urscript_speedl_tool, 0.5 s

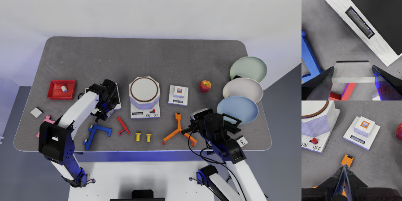R 206 732 249, -25 70 67, 94 0 35, 0. L -187 872 321, -1 100 2, 48 -1 88, 52. Camera 942, 3 91 41, 100 -3 0

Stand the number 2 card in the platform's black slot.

speedl(in_tool([0.000, 0.000, 0.000, 0.00, 0.00, 0.00]), a=5) # right
rq_move(255) # right
speedl(in_tool([0.001, 0.000, 0.002, 0.00, 0.00, 0.00]), a=5) # left
rq_move(223) # left
